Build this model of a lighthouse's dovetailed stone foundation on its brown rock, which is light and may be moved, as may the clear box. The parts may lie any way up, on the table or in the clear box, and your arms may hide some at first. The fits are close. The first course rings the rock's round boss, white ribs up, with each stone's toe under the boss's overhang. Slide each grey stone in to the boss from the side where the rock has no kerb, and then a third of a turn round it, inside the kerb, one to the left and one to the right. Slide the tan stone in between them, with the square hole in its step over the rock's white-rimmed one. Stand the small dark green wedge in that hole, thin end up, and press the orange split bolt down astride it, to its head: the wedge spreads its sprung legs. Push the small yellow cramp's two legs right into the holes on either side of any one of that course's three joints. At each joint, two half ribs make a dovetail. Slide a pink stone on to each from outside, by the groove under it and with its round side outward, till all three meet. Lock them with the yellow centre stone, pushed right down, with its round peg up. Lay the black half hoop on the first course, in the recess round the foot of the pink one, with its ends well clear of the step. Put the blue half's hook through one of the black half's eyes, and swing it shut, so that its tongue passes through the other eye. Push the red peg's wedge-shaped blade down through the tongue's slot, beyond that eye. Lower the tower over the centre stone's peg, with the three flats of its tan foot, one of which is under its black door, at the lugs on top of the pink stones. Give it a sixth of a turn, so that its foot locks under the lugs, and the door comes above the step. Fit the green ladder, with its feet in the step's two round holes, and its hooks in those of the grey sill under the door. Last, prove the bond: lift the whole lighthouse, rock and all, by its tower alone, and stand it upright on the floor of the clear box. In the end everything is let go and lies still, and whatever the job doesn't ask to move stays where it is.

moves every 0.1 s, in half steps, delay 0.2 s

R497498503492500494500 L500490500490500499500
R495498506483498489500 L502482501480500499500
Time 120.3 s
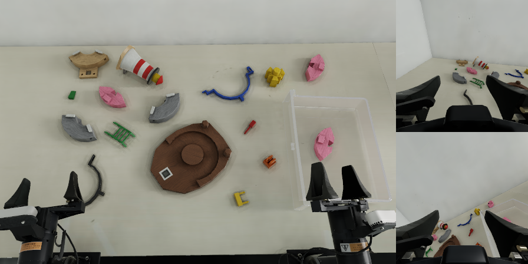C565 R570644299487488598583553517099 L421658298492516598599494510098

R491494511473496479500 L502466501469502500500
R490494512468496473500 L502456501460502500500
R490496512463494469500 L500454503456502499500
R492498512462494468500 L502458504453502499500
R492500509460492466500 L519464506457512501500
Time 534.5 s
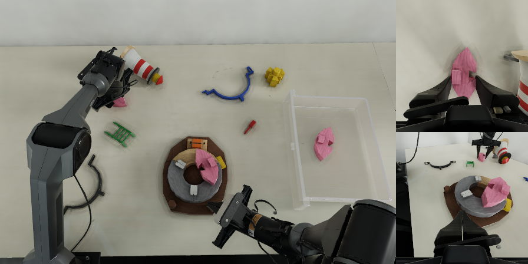C565 R508697290428558537547502588000 L433705377481596519558496581049

R510512498497502495500 L500504494497500500489
R510510498497502495500 L500504494
R508512497497500495500
R508512497497500495500 L500502497
R508510497497500495500
R510510498497502495500
R510512498497502495500
R508512497497500495500
R508510497497500495500
R508512497497500495500
R510512498497500495500
R510510498497502495500
R510510498497502495500
R510512498497502495500
R508512497497500495500 L504482498500502500490
R508510497497500495500 L508462497
R508510497497500495500 L529452488501516498490
R510512498497502495500 L549442486503530497490
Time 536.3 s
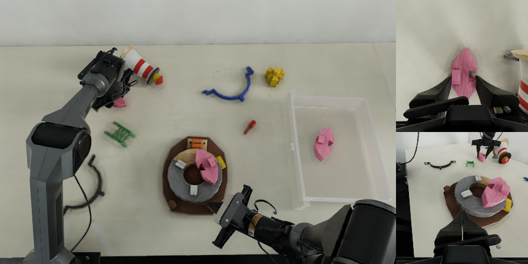C565 R508697290428558537547502588000 L433705376481597517559498580049

R510512498497502495500 L570436486505542494490
R508510497497500495500 L584434482508548494490
R508510497497500495500 L586440476509552492490
R508512497497500495500 L584444472509552492490
R510512498497502495500 L582446475512552492490
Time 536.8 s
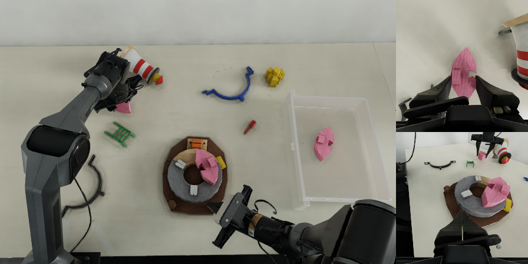C565 R508697290428558537547502588000 L443699367486598515578502563049

R510510498497502495500 L580448474512552492490
R508512497497500495500 L578450470512552492490
R508512497497500495500 L577452466513552490490
R508510497497500495500 L573454460513552490490
R510510498497502495500 L572454459513552490490
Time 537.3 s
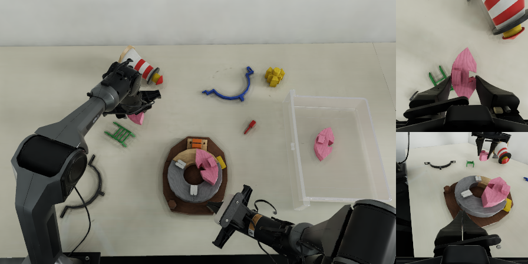C565 R508697290428558537547502588000 L458695355495599516596500528049

R510512498497502495500 L570458458515552492490
R508512497497500495500 L567460455515552492490
R508512497497500495500 L564464452515550492490
R508510497497500495500 L561464450515550489490
R510510498497502495500 L558468447515550489490
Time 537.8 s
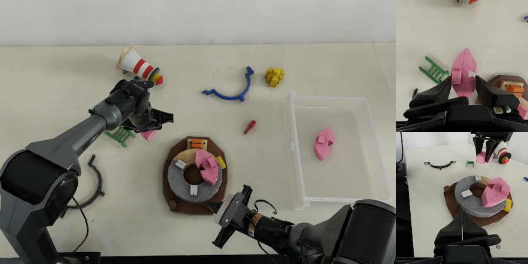C565 R508697290428558537547502588000 L467692342502599517600499495049

R510512498497502495500 L556470450516548490490
R508512497497500495500 L546472471516534490490
R508512497497500495500 L539474478515530489490
R508510497497500495500 L535474480515526489490
R510510498497502495500 L534476479515526489490
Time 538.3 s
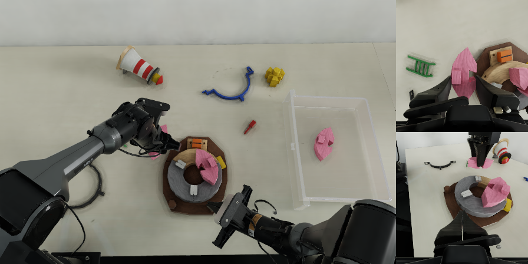C565 R508697290428558537547502588000 L474692329509598516594497466049

R510512498497502495500 L534476485513522490490
R508512497497500495500 L531478492513518490490
R508512497497500495500 L528478498513514490490
R508510497497500495500 L527480502513512490490
R510510498497502495500 L526480504513510488490
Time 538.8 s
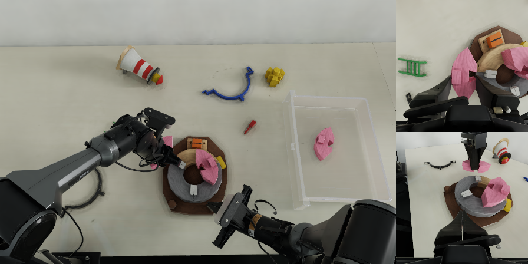C565 R508697290428558537547502588000 L475693322512598515588497452049

R510512498497502495500 L527480502513510488490
R508512497497500495500 L527480502512510489490
R508510497497500495500 L526476506513506490490
R508510497497500495500 L524474512512504489490
R510512498497502495500 L523472517512500489490
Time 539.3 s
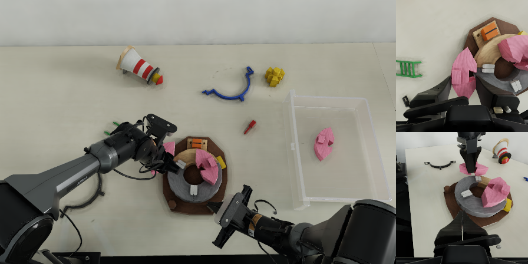C565 R508697290428558537547502588000 L476695318513598515585496447049

R510512498497502495500 L523472517512502489490
R508510497497500495500 L523472517512500489490
R508510497497500495500 L523472517511500491490
R508512497497500495500 L521476515509500492490
R510512498497502495500 L517482511508500494490
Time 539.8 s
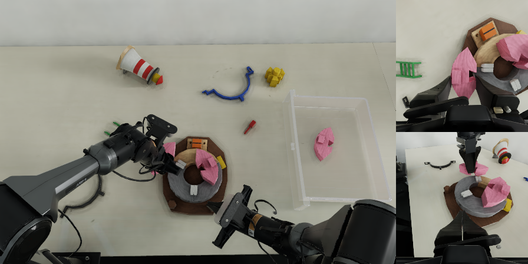C565 R508697290428558537547502588000 L477694319515597517584496446049

R510510498497502495500 L509488511504500495490
R508510497497500495500 L505494507
R508512497497500495500
R508512497497500495500
R510510498497502495500 L496502499
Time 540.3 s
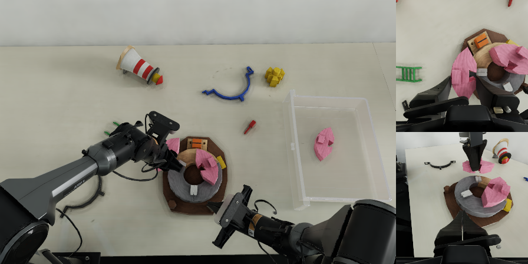C565 R508697290428558537547502588000 L480691320518596520584495446049

R510510498497502495500 L496502499
R508512497497500495500 L498502499
R508512497497500495500 L498502499
R508512497497500495500
R510510498497502495500
R510510498497502495500
R508512497497500495500
R508512497497500495500 L501508498
R508510497497500495500 L503514500500498503490
R510510498497502495500 L503516500
R510512498497502495500 L506518500
R508512497497500495500 L506520500
R508512497497500495500 L504516501
R508510497497500495500 L503514500
R510510498497502495500 L498512499
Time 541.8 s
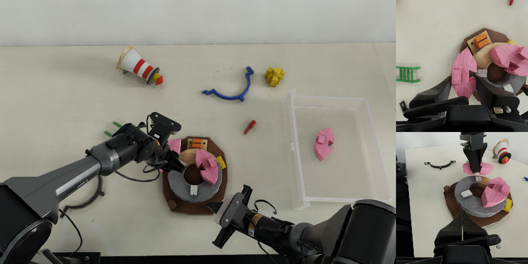C565 R508697290428558537547502588000 L480693320518596520584495447049

R510512498497502495500 L498512499
R508512497497500495500 L498510499
R508510497497500495500 L498512499
R508512497497500495500 L497510497
R510512498497502495500 L498506496
R510510498497502495500 L498502499
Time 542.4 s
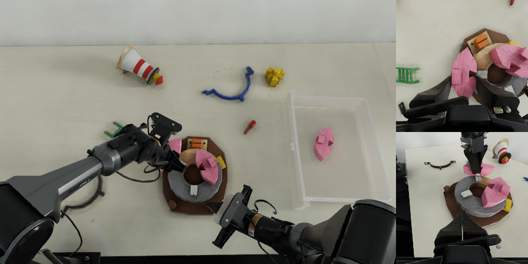C565 R508697290428558537547502588000 L480694320517596520584496447049

R508512497497500495500
R510512495497500495500
R508512497497500495500
R508510497497500495500
R508510497497502495500
R510512498497502495500
R508512497497500495500 L504500498
R508512497497500495500 L505498497501502498490
R508510497497500495500 L508498497
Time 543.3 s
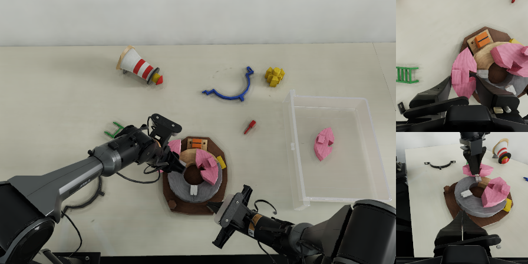C565 R508697290428558537547502588000 L481694320517596520584496447049

R510510498497502495500 L508498497
R510512498497502495500 L508498494
R510512498497500495500 L508498494
R508510497497500495500 L511498491
R508510497497500495500 L515500489
R510512498497502495500 L517500486
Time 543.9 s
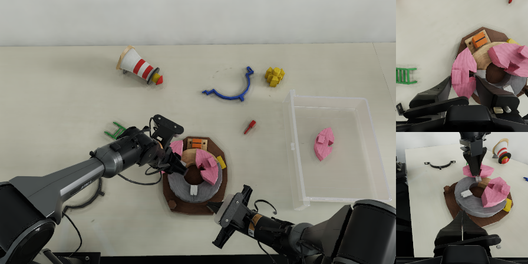C565 R508697290428558537547502588000 L482694320517596520584496446049

R510512498497502495500 L520500486
R510510498497500495500 L520500486
R508512497497500495500 L516500487
R508512497497500495500 L507500495
R510510498497502495500 L504500495
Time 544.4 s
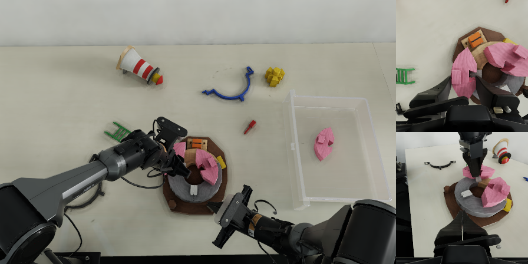C565 R508697290428558537547502588000 L484694318517596521584497445049

R510510498497502495500 L503500497
R510512498497500495500 L503500497
R508512497497500495500 L503500497
R508510497497500495500
R510510498497502495500
R510512498497502495500
R510512498497500495500
R508510497497500495500
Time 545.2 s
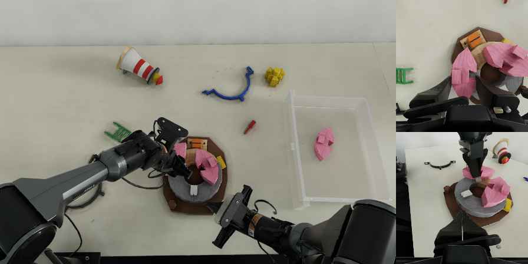C565 R508697290428558537547502588000 L484694318517596521584496446049

R508510497497500495500
R510512498497502495500 L500500500499500502514
R510512498497502495500
R510510498497500495500 L500500500500500500496
R508510497497500495500 L499500502500500500489
R508512497497500495500 L499500502500500500495
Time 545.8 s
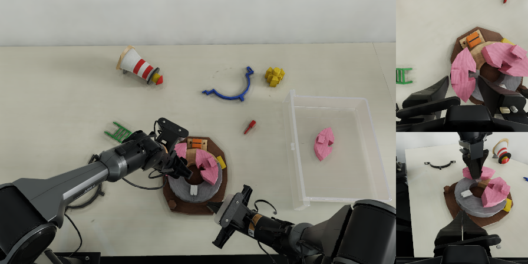C565 R508697290428558537547502588000 L485694318518596521584496446055

R510512498497502495500
R510512498497502495500
R510512498497500495500
R508510497497500495500
R508512497497500495500
R510512498497502495500 L508500494
R510510498497502495500 L518500489
R510512498497502495500 L524500484
R508512497497500495500 L524500484
R508510497497500495500 L518500489
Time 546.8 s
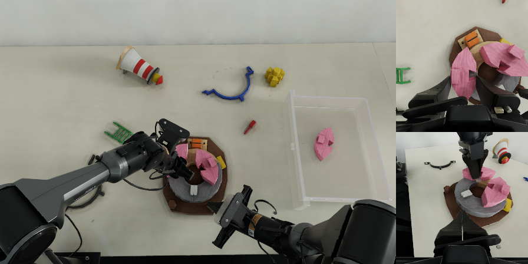C565 R508697290428558537547502588000 L487694316518596520584495446050

R508510497497500495500 L512498492
R510512498497500495500 L512498492
R510512498497502495500 L511498493
R510510498497502495500 L514498493
R510510498497502495500 L514500493
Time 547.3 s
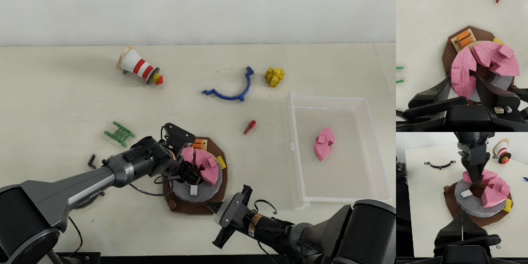C565 R508697290428558537547502588000 L490694314518596520584495446050

R508512497497500495500 L510500495
R508512497497500495500 L507498498
R508512497497500495500
R510512498497502495500
R510510498497502495500
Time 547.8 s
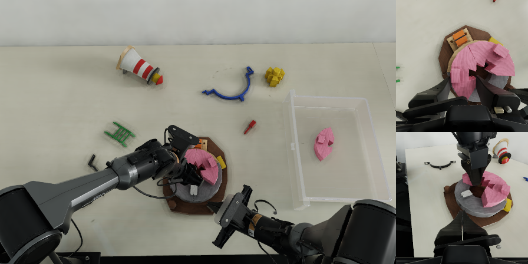C565 R508697290428558537547502588000 L491694313518596520584495447050

R508510497497500495500
R508512497497500495500
R510512495497500495500
R510510498497502495500
R510510498497502495500
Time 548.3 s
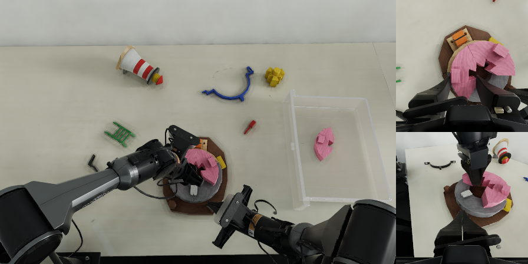C565 R508697290428558537547502588000 L491694313517596520584496446050

R510512495497500495500
R508512497497500495500
R508512497497500495500
R508510497497500495500
R504500498497500497500 L500500500500498500507
R498490499500500500500 L500500500500498500507
R503476497
R504462495
R503448497
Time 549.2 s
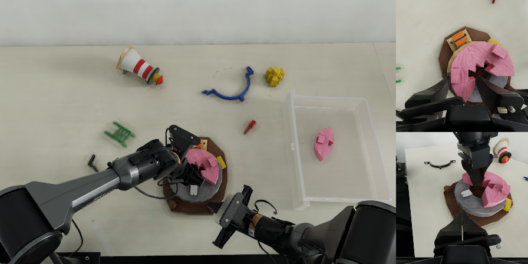C565 R509696289429560537547502588000 L492694313518596521584496446057

R500436500503500505500
R497434534508510509500
R497436568511522512500
R496436588512528513500
R502436596512530513500
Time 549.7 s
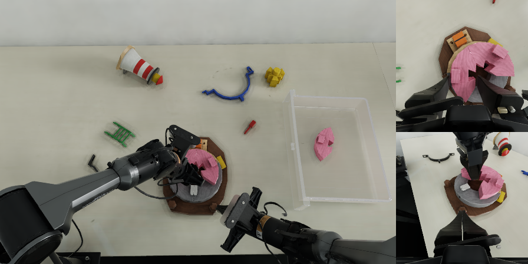C565 R515693289436567537551502586000 L492694313517596521584496446057

R509436600511530512500
R512438594511530512500
R519440592509530511514
R523440593511530509507
R524440589511528509500
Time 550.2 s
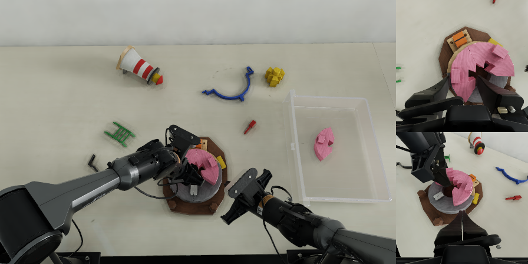C565 R521690305447569549569502573005 L492694313517596521584496447057

R531442587509530508509 L497490497
R539444586505532507512 L495478493
R541446582505530507506 L495470493
R546448579503530505513 L498456496
R552450578503530505513 L501448498
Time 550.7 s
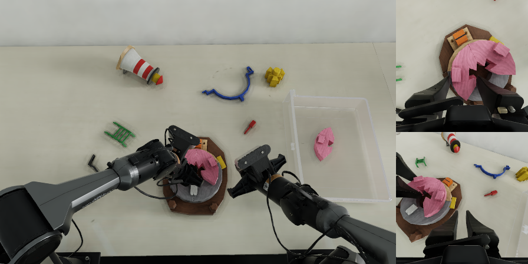C565 R531687317460573555583504555017 L490693312516597520585497447057

R548454570503528505506 L504450498
R553456567502528504513 L515446516500494494479
R562456566499530504513 L524444534497490495479
R556456561500528503506 L525448535494488495490
R558458555499528504514 L528468547490486497471
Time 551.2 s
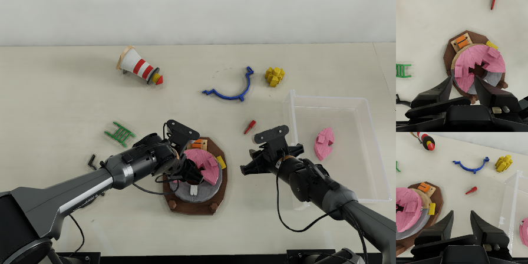C565 R545686327474580554594507535041 L493683315517596521586496449037

R565460553499530504513 L533484557486484498471
R561460549502526501506 L531492556487486500485
R563462543499526502514 L531508556486486498493
R567462542499528502514 L532524559486484498495
R564464539499524502507 L527528555486484498500
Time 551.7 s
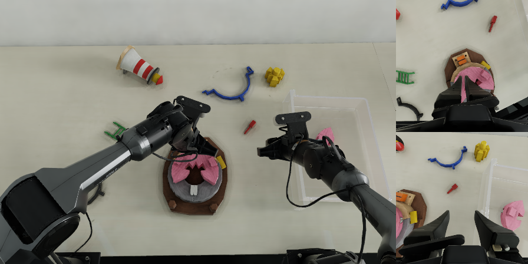C565 R559686331485587547599510514064 L500681328515598515591493458000

R571466534497526500506 L519538540487488500500
R581468532494530500505 L512546529487490500500
R565468532500526500500 L507538516491492498500
R567472526497526500500 L503536508494496498500
R576476522496528499500 L505532504
